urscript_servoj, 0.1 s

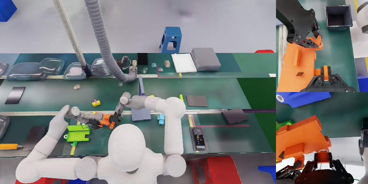R joints 113 3 -121 -77 -121 20 -60, 312 145 175, -41 42 -81, -42 -88 -24, 25. L joints -110 84 106 -115 -39 23 -79, 293 232 193, -6 -54 -84, -100 6 3, 8. Camera -97 -16 1244, 55 -3 -84, -4 -100 2
servoj([1.9662, 0.0582, -2.1108, -1.3477, -2.1149, 0.3553, -1.0489]) # right
rq_move(164) # right
servoj([-1.9248, 1.4731, 1.8503, -2.0061, -0.6726, 0.4095, -1.3858]) # left
rq_move(226) # left

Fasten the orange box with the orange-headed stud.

servoj([1.9924, 0.1290, -2.1265, -1.4582, -2.0481, 0.2122, -0.9536]) # right
rq_move(254) # right
rq_move(255) # left
